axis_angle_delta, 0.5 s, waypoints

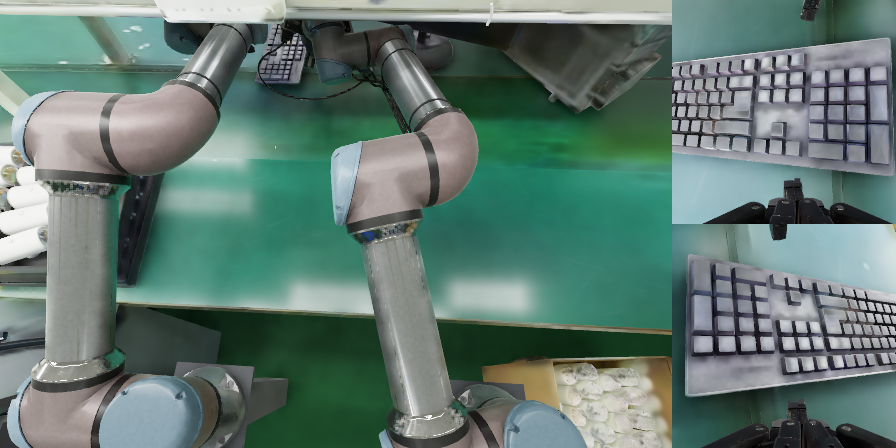R 931 143 59, 48 21 -85, 87 -18 45, 1. L 944 329 64, 33 -22 -92, -94 -1 -34, 1. Camera 78 -1 768, 40 5 -91, 6 -100 -3

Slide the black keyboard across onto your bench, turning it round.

right position: 0.4 0.7 -3.6; rotation: 0.35 0.70 -0.62 0.3; gripper: 0.0
left position: 0.2 -0.2 -3.8; rotation: 0.92 -0.07 -0.38 0.1; gripper: 0.0
